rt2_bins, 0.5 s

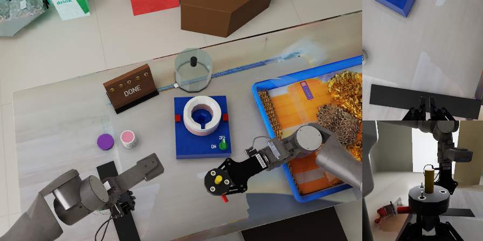R 272 -97 166, -15 99 1, 99 15 0, 20. L 325 113 94, 5 -26 -96, -97 -22 1, 7. Camera 160 26 985, 34 -11 -93, -31 -95 0

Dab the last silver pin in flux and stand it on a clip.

0 128 128 128 128 128 128 255 131 146 103 164 134 134 228
